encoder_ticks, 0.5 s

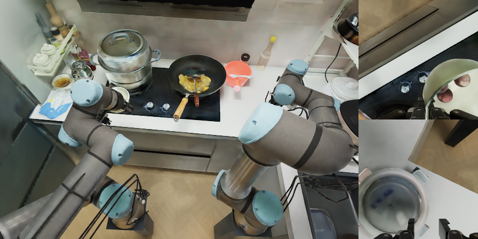R joints 60 -85 112 -117 -90 -52, 485 -405 147, 0 0 -100, -39 92 0, 35. L joints 62 -134 129 -116 -81 9, 358 287 332, 52 -10 -85, 50 84 21, 5. Camera -162 49 1031, 55 1 -84, 4 -100 1
2734,1077,3326,718,1024,1452,35,2755,521,3520,730,1124,2145,5

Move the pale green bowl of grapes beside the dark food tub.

2734,1077,3326,718,1024,1452,34,2646,798,3378,592,1097,2192,0
